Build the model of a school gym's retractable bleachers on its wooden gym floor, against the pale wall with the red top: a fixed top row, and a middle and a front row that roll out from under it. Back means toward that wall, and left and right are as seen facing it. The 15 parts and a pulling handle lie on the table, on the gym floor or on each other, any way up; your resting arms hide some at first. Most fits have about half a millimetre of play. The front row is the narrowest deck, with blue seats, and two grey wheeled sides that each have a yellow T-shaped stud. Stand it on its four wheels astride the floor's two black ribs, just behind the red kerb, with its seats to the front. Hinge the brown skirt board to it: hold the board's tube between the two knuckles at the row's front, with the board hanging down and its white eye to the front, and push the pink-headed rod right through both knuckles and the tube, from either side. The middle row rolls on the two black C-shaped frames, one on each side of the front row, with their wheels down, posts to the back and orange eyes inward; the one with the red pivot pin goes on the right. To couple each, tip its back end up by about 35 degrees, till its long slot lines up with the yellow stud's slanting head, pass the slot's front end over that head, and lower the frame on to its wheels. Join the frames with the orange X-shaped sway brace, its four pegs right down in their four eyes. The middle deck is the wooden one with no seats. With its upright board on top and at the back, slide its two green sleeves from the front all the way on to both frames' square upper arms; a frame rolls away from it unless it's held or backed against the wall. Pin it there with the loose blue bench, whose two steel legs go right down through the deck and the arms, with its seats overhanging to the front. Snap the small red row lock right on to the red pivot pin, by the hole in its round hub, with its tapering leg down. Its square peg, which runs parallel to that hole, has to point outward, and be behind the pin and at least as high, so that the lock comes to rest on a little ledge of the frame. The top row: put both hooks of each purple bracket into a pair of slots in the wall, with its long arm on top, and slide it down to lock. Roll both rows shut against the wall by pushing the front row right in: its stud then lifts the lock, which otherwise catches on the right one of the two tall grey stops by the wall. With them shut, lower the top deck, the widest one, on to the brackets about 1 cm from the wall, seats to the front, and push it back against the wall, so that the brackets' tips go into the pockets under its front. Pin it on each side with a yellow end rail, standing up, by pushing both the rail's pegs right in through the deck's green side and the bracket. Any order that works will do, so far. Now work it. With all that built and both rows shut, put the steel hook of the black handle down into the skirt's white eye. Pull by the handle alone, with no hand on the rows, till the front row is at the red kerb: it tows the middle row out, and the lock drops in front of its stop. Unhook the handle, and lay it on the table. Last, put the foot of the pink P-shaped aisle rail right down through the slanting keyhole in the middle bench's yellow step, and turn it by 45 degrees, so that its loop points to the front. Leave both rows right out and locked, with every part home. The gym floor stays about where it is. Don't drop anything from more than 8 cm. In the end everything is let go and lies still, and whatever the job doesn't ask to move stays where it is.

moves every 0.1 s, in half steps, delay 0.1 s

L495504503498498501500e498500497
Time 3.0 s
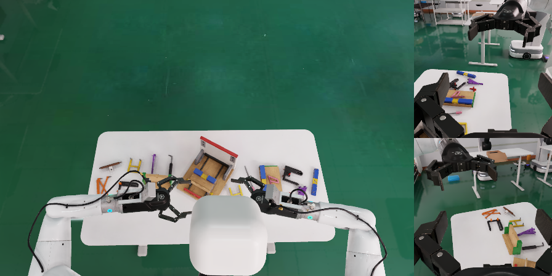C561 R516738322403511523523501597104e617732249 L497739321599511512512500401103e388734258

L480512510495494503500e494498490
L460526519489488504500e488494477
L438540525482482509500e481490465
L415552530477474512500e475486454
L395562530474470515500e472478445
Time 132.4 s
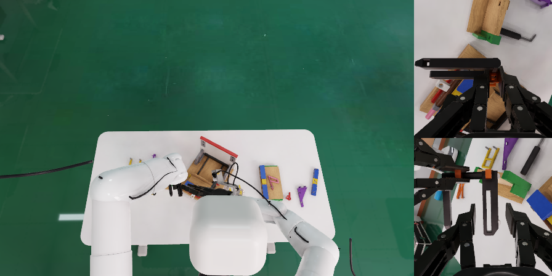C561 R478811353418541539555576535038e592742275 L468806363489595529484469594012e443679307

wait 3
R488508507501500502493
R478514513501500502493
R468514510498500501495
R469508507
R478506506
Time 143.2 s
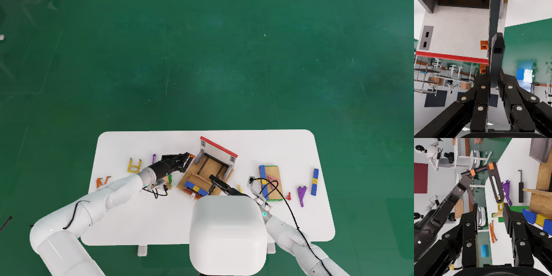C561 R512796359431527567532595495032e609744246 L482802387554553565419512557010e396715284

R581490510502496480500 L506572487528490500490
R580488508502496480500 L502564492524484497490
R582484512505498481500e534446498 L511570479513490502490
R581486510505498481500 L523562479505496501490
R579490507503496482500 L522538489
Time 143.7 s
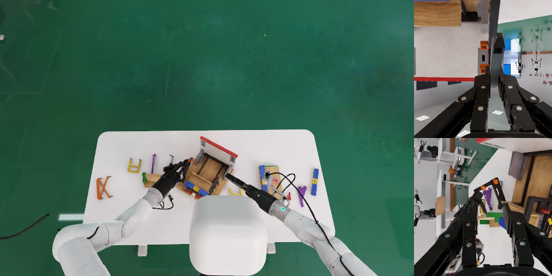C561 R530794360433537565546589497032e619730248 L483816385548540578415500552010e402732281

R582488509503498482500 L518526494502498499490
R583486511504496484500 L509510499
R579488507504494484500 L506504499
R578488509504494484500
R574484507502494485500
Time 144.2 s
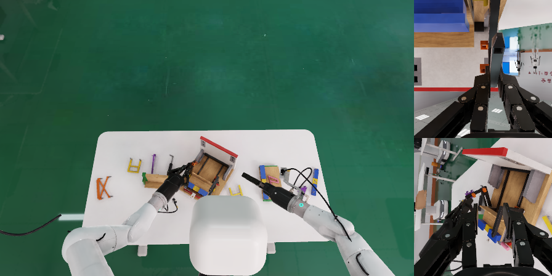C561 R548793360436545562558581501032e623720248 L486820384548540579415500552010e406737281

R577484508502494485500
R575484509504494484500
R573486510504494484500
R565486508504494484500
R544488507504496491500
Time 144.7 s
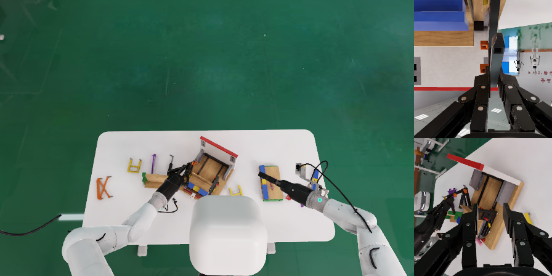C561 R566791361440553559569572506032e624715251 L486820384547540579414500552010e406737281

R534488506502496492500
R532494502501496490500
R528490504504496491500
R525494503503496493500
R523496503501498495500
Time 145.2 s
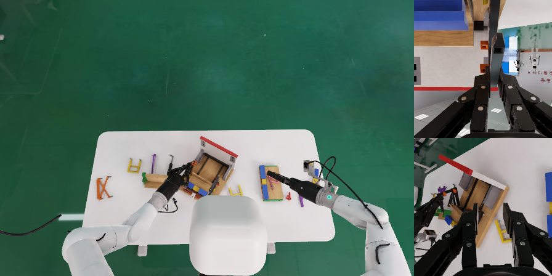C561 R574790361442556559574567509032e624712253 L486820384547539579414500552010e406737281

R508496502
R507496500500496496500
R513500499500496493500
R515494505502496492500
R513496502502496492500
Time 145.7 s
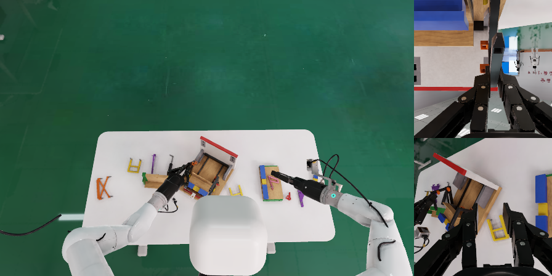C561 R577790361443559557577563511032e624711254 L486820384547539579414500552010e406737281

R511496503501498495500
R505498501
hold
hold
hold
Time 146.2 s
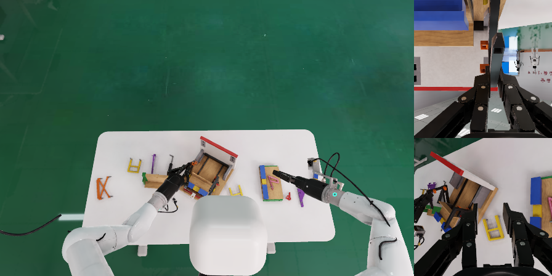C561 R578789362444560557578561512032e624710255 L486820384547539579414500552010e406737281

hold
L499500498
L501500497
L502500496
L502500496
L502500496
L503500498
L503500498
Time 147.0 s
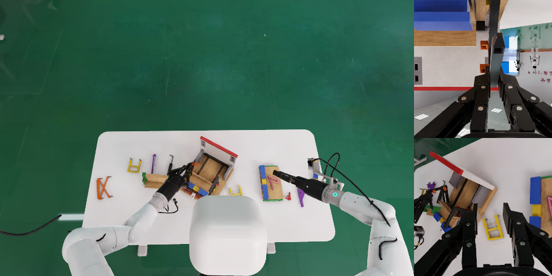C561 R578789362444560557578561512032e624710255 L486820383547540579414500552010e406737281

L505500497
L505500497
L504498495
L509498495
L510500494
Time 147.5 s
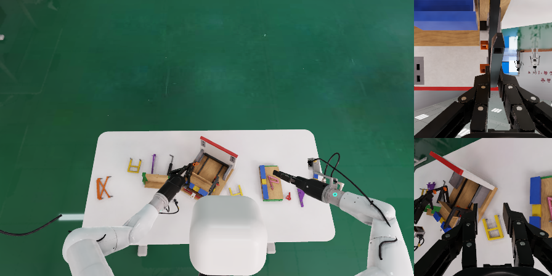C561 R578789362444560557578561512032e624710255 L487820383547540579414499552010e407738281

L510500494
L512500493
L512500493
L511500491
L508500493
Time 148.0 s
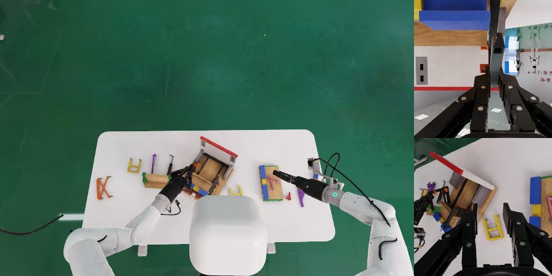C561 R578789362444560557578561512032e624710255 L489819381547539579414500551010e407738281

L504502495
L503502498
L503502498
L503502498
L502502496
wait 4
L504502500497500502490
L507504503493500504490
L508500509491500505490
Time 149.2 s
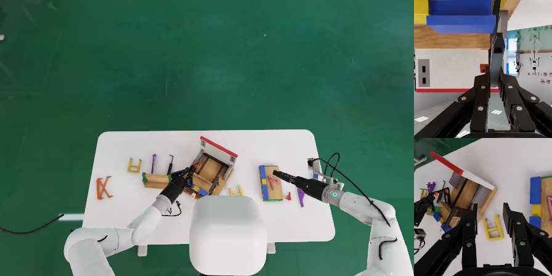C561 R578789362444560557578561512032e624710255 L490820381546543578414499551010e408736283

L510498508490500506490
L508498509489500504490
L509496511490500503490
L511496510491502505490
L511496510491502505490
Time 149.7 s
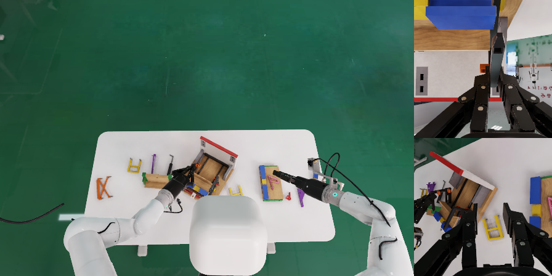C561 R578789362444560557578561512032e624710255 L491822383543552573414499551010e410728290

L509498511491500505490
L509498511490500506490
L509498511490500506490
L507498512490500503490
L506498510491502505490
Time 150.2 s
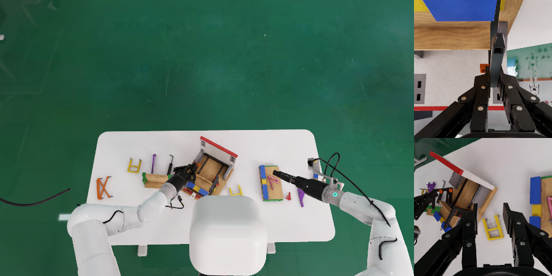C561 R578789362444560557578561512032e624710255 L492822385540560569414499551010e415719297

L508500509491502505490
L506500510491500505490
L505500509491500505490e547448532
L507500508491500505490e552446532
L511496510493504509490
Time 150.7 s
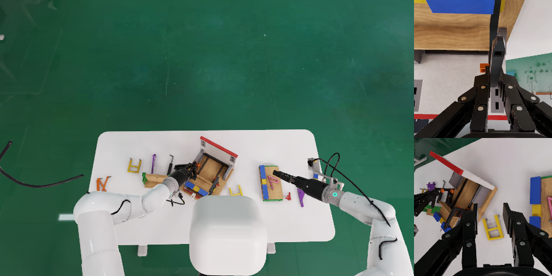C561 R578789362444560557578561512032e624710255 L492824386537568563414500551010e423709303

L509496511492502507490
L508496509491502505490
L508498509493500504490
L507498512493500504490e552466513
L507498512491500505490e557466513
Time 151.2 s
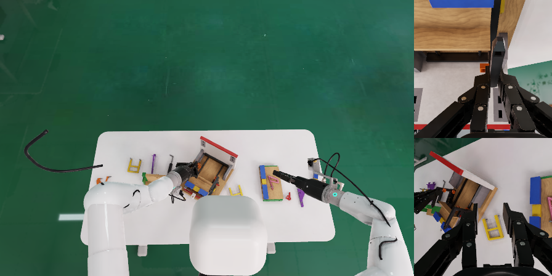C561 R578789362444560557578561512032e624710255 L492826387533575557414501550010e435700308

L511496507493506509490
L510496508494502506490
L507496512493500504490
L505496509493500504490
L503496505493500504490
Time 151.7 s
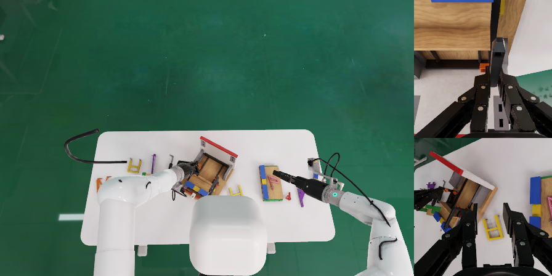C561 R578789362444560557578561512032e624710255 L493827387530581551414500552010e444696309

L502496503496500505490
L505496504496500505490
L500496500
L495498496
L491498493498500501490
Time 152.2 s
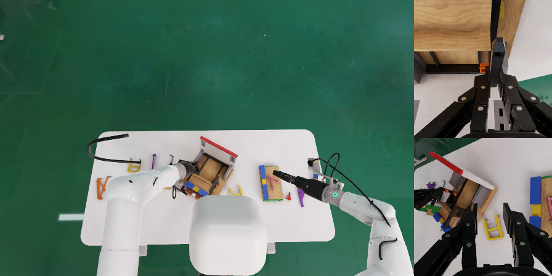C561 R578789362444560557578561512032e624710255 L493827386528583548414499552010e448693309

L490498492
L492498491
L494498494
L492498495497500499490
L491500493
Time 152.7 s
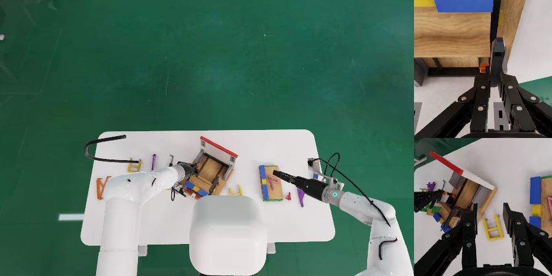C561 R578789362444560557578561512032e624710255 L491827384528584546415499552010e447692309

L492500495
L496500498
hold
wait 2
L499500498498500501514
L499500498498500501514
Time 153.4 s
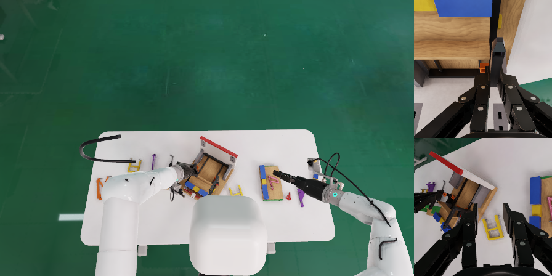C561 R578789362444560557578561512032e624710255 L491827383527585545415500552016e446691309

L501498502500500500511
L502492508
L496480498
L488466488
L482448481
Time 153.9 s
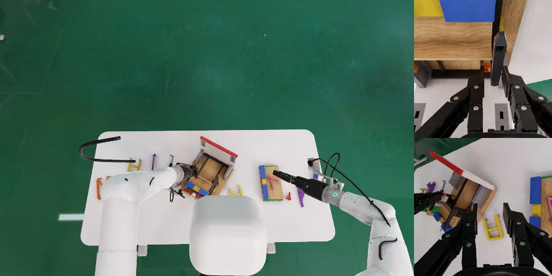C561 R578789362444560557578561512032e624710255 L490825380528585545415500552022e446688308

L476436479
L463444480497492502500
L448456487492486502500e489444486
L442472488491488501500
L434486491493488500500
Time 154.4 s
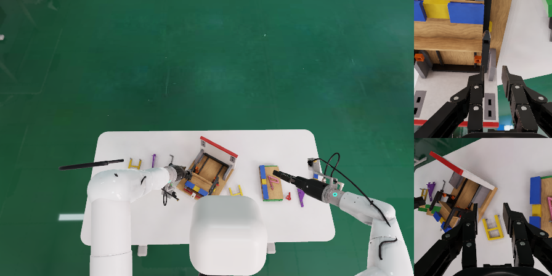C561 R578789362444560557578561512032e624710255 L479814374524588542411502546022e441675306

L425496491493486500500
L428498492494488501500
L429500494494488501500
L427500495496488500500e441504486
L427502495497488499500e435508485
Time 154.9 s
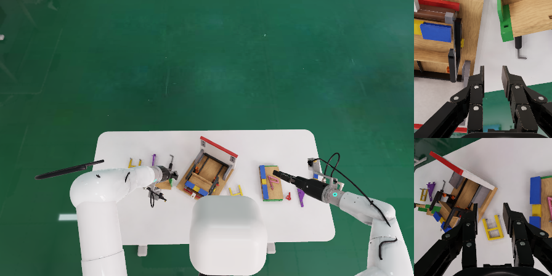C561 R578789362444560557578561512032e624710255 L464815372520590539407505536022e432673303

L421504493498492501500e434508483
L418508488496490500500
L426510489497488499500
L424512490498488501500
L425514487498488501500
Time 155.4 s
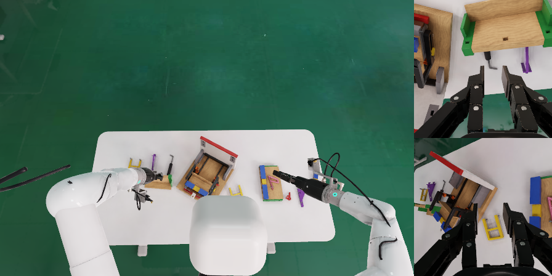C561 R578789362444560557578561512032e624710255 L446816370516590539404505528022e418675300

L426512489498488501500
L426510489500488500500
L426510489500488500500
L425512487500486500500
L425514487501486502500
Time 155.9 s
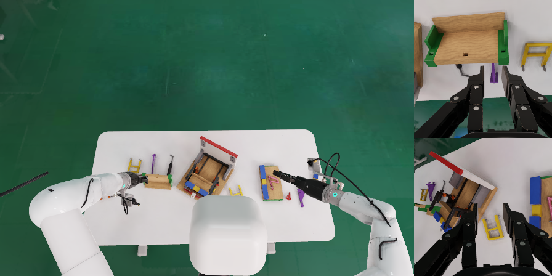C561 R578789362444560557578561512032e624710255 L429819367513590541402505518022e409677295

L426514489502488503500
L429514486501488502500
L429514486501488502500
L426514486502488503500
L426514486502486503500
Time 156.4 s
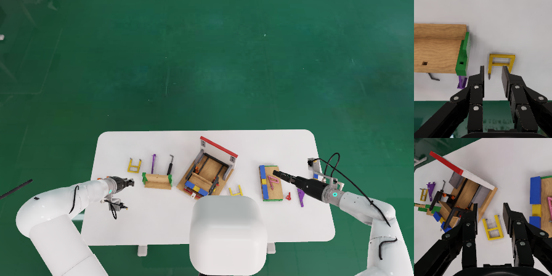C561 R578789362444560557578561512032e624710255 L410822364506590544400503507022e401680290

L428514485502486503500
L429516486502486503500
L429516486499488503500
L428518485499488503500
L428518485498486501500
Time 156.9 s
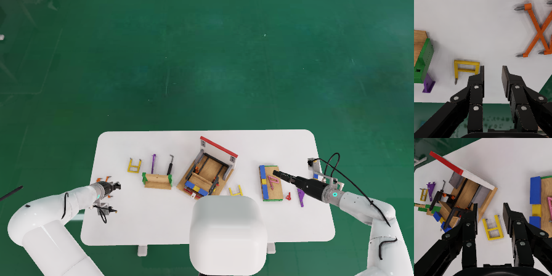C561 R578789362444560557578561512032e624710255 L394825361499589545400501497022e396684286

L430520484496488500500
L428522485497488502500
L432526480497486502500
L458520483497492499500e479528480
L466516490497494499500e482528481
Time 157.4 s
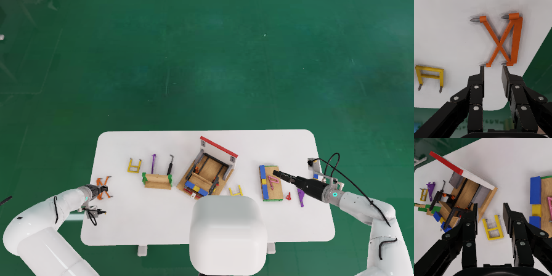C561 R578789362444560557578561512032e624710255 L380830359495590543401500488022e391690282

L461518489498492501500
L464520487497492502500
L473516490497494499500
L481512495497496499500
L484514493498494501500
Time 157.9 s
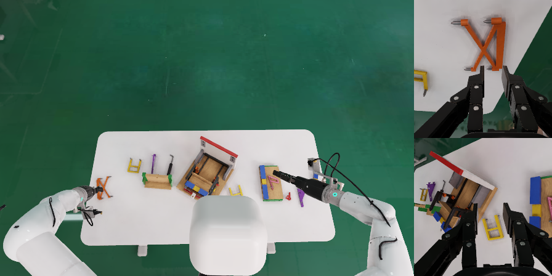C561 R578789362444560557578561512032e624710255 L373833358492590542402500482022e389696280

L489514497498494501500
L495514503
L492514502498496501500
L493514497
L497508499
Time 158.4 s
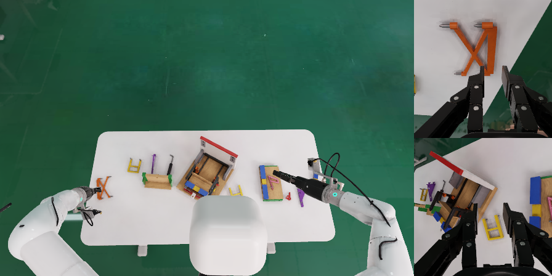C561 R578789362444560557578561512032e624710255 L371836358491591541402499479022e390698281

hold
hold
hold
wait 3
L499524510500498500506
L497548518500498500506
